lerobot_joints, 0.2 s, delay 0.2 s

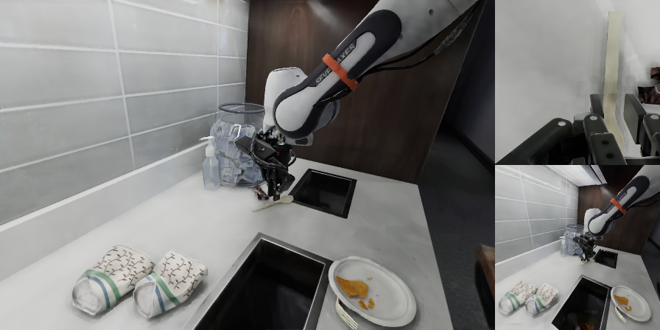R joints -4 35 -2 -105 1 141 110, 641 -71 39, -1 -1 -100, 89 -45 0, 23. Camera 395 498 399, 47 -79 -40, -85 -53 5
{"j1.pos": -3.9, "j2.pos": 35.1, "j3.pos": -2.2, "j4.pos": -105.2, "j5.pos": 0.6, "j6.pos": 140.9, "j7.pos": 110.2, "grip.pos": 26}

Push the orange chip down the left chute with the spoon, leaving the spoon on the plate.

{"j1.pos": -4.5, "j2.pos": 37.4, "j3.pos": -1.8, "j4.pos": -104.4, "j5.pos": 1.4, "j6.pos": 142.7, "j7.pos": 109.8, "grip.pos": 26}
